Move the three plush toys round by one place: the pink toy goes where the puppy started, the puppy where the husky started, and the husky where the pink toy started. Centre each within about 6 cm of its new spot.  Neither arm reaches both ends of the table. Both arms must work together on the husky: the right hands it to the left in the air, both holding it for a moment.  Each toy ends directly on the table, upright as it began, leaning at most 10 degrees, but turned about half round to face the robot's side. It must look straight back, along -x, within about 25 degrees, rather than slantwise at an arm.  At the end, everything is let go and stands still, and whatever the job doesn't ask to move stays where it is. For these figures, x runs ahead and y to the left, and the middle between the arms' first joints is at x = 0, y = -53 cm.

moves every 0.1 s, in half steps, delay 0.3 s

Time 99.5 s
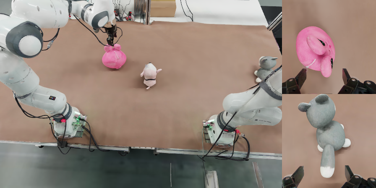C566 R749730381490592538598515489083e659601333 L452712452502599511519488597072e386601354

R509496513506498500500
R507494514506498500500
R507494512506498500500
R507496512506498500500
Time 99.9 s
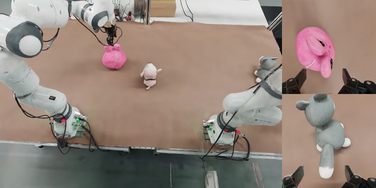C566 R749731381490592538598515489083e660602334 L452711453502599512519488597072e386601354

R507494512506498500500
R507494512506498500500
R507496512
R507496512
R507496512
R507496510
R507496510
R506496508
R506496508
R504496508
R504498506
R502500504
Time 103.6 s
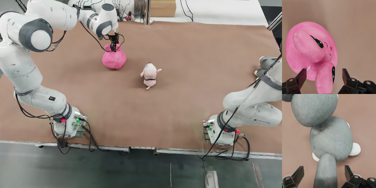C566 R747751391488591541598518489075e667612349 L453729454501600510518490598064e390606364

R508498496498502496460 L500500496504496498465
R506498496498502496460 L498500496504496498466
R506498496498502496460 L498500496504494498467
R506498496498502496461 L498500496504494498467
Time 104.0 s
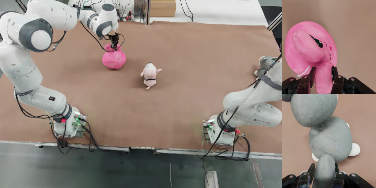C566 R748751391488590541598518489040e668612349 L454729454501599510518490598034e390606364

R506498496 L498500496504494498490
R506498496 L498502496504494498490
R506498496 L498500496504494498490
R506498496 L498500496504496498490
R506498496 L498502496504496498490
R506496496 L498502496504496498490
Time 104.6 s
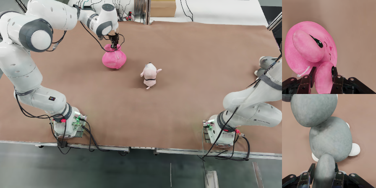C566 R748751391488591541598517489039e668612349 L454729454501599510517490598033e390606364

R508450496498496496490 L501458486504500498490
R512404495498488496490 L503416476504504498490
R494400500500484498490 L505416456504506498490
R470408508502486502490 L506426439502508498490
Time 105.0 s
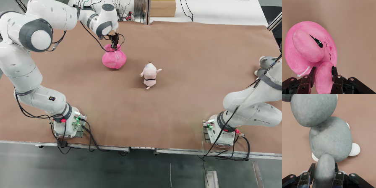C566 R748751391489591541598517489039e667611349 L454729454501599510517490598033e390606363

R447434511502486506490 L506450430500508496490
R436458506500488508490 L504472428498506496490
R436474500499490510490 L500486434496506496490
R442480496497492510490 L499488444496504494490
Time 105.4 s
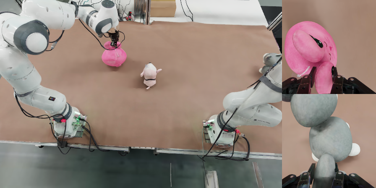C566 R752740392491591540599512496039e665608345 L455721452501599513520487597033e389603359

R447478493496492508490 L499486452496504494490
R450476495498492508490 L499484454498504494490
R452474495498494508490 L501482456498502494490
R452472495498494508490 L503482454498502494490
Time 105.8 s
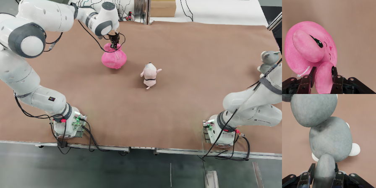C566 R747738394488591539599512501039e663606342 L456720446500599513523488596033e388601354

R455474493498494508490 L502482460498502494490
R459476492498496508490 L500482466500502494490
R461480490498498508490 L498482470500500494490
R465482488498498508490 L498484472498500492490
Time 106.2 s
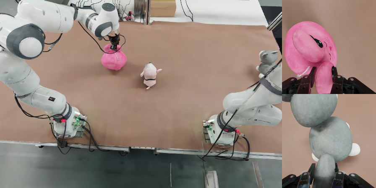C566 R745737394487591539599512504039e662605341 L456720443500599512525488596033e388601353

R465482488498500508490 L498484474498500492490
R467482488498500508490 L499484476498500492490
R467482490498500508490 L499484476500500494490
R467482490498498508490 L499484478500500494490
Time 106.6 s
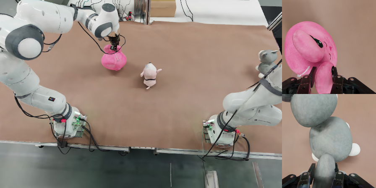C566 R745737395487591539599512505039e662605341 L456720442500599512525488596033e388600352

R467482490498498508490 L499484478500500494490
R467482490498498508490 L499484478500500494490
R467482490498498508490 L499484478500500494490
R467482490498498508490 L499484478500500494490
R472482494500500506490 L499486480
R480486495 L495488484
R488492497 L496494492
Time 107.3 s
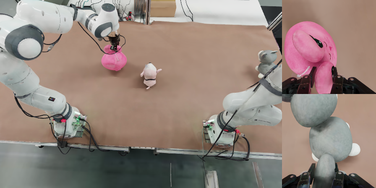C566 R744736394486591538599513505039e661604340 L457719442501599512525489596033e388600352

R494498498
R498500498
L502504502
L502502502
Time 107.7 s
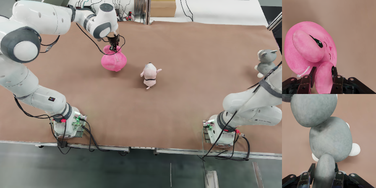C566 R741734394484591539599515505039e660603338 L456717439502599512525488596033e387599349

hold
hold
L500502504
L500502504
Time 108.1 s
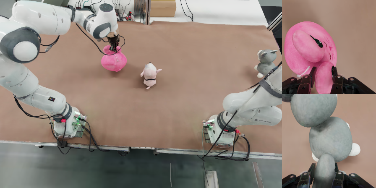C566 R740734393484591539599515505039e660603337 L456718439502599512525488596033e387599348

hold
hold
hold
R473500510500494500490 L506502474500502500490
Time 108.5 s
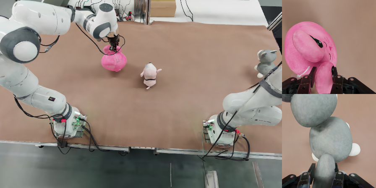C566 R740734393484591538599515505039e660603337 L456718439503599512525488596033e386599348

R443500520500490502490 L511502443500506500490
R418500527500486502490 L513500417500508500490
R429498522500490500490 L506494430500506500490
R427496525502486498490 L503488426502510500490
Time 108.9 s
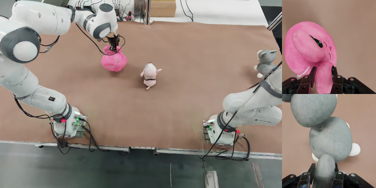C566 R739734394483591538599515506039e659603337 L457718438503599512525488596033e386599348

R427494527502482496490 L505486420502512500490
R418496529502478496490 L510488409502516500490
R435496524504482496490 L507490423504512502490
R433498526504482496490 L507490421504514502490
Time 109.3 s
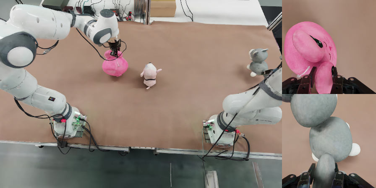C566 R726735398478591535597518515039e656601335 L459719426504599510530489595033e386597341

R431498526502478496490 L509488417504514500490
R422498531502474494490 L512488409502516500490
R437498526504480494490 L509488425502512500490
R436498528504480494490 L509488423504514500490
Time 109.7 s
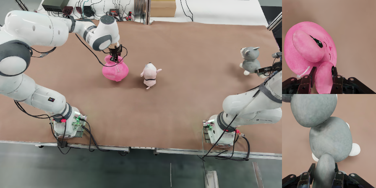C566 R716734402474591533595519524039e653599332 L461719416504599510536489593033e384596335

R431498526504478496490 L509488419504516500490
R424498531504474496490 L512488409504518500490
R439498526504480496490 L509488425504514500490
R435498526504478494490 L508496429504514500490
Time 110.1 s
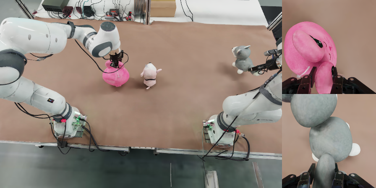C566 R705734406470591530592519534039e651598331 L463719404505599509543489590033e383595328

R434500528504476494490 L508508431504514498490
R424500533504474496490 L512520427502516498490
R440500528506480496490 L508516439502514498490
R438500528506478496490 L506522460502510498490
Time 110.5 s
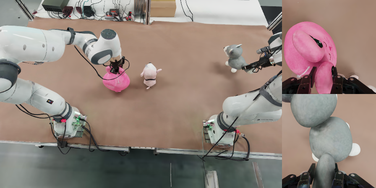C566 R692734411467591526587519546039e649598330 L465720391505599509551489586033e381595321

R434500528506478496490 L505526480502508498490
R424500531506474496490 L503536490502506498490
R439500526504478496490 L505530492
R438500528504478496490 L510522493500504500539
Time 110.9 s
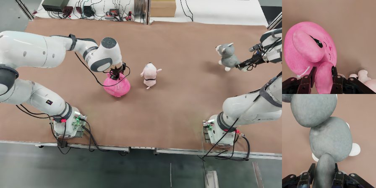C566 R682734415464591523582519554039e647597330 L466724385506599509555489583033e380595320

R436502530504476496490 L512514497500504502539
R426500535506474496490 L514506501500502502539
R440500532506478496490 L514504501500502502530
R438500534506478496490 L514498503500502502519
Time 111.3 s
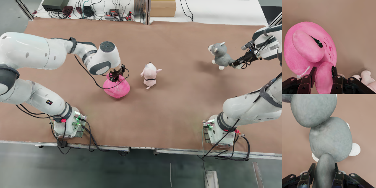C566 R671734419462591518576519562039e645597331 L465728383507599510556488582037e381595320

R436500538506476496490 L512492501500502502507
R429500544506474498490 L512488501
R444500539504478498490 L512486501
R442504540504478498490 L512456499500502502487
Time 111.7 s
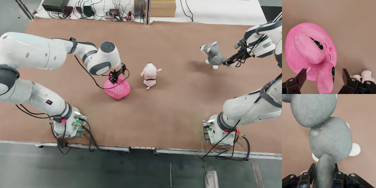C566 R660734422460591514569519570039e643597332 L465728383507599510556488582071e381595320

R438508540502476498490 L510428497500504504487
R427510545502474498490 L506402494502504504487
R440514540500478500490 L504408494
R436518542500478500490 L519420509504504508500
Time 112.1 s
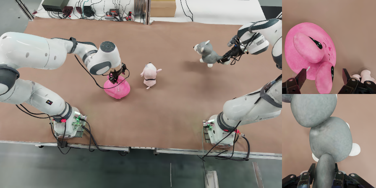C566 R649733426459591512561517577038e641597332 L465727383507599510556488582066e380595319

R435520544498476500490 L536434524505506512500
R425520549498474500490 L552444539503510516500
R438522542498478500490 L549462541503508516500
R435522544498478500490 L560478556503506518500
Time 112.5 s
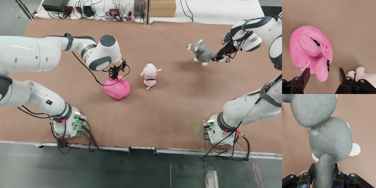C566 R638732430459591508553516583038e638598334 L466716384505599512558487581058e377596314

R431522544498476500490 L566492568503504520500
R421520547498474500490 L577496577505504522500
R434520542498480500490 L570500566503502518500
R430522542498480500490 L574500570503502516500
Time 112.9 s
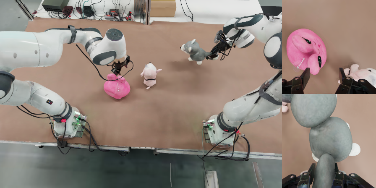C566 R626732434458591503542516589038e636599338 L472708389500599515563488576058e381595319

R426524543498478500490 L575498576505504518500
R417522545498476500490 L577494583507504520500
R430522540498482502490 L566496570507502516500
R426522543496482502490 L573498572507500516500
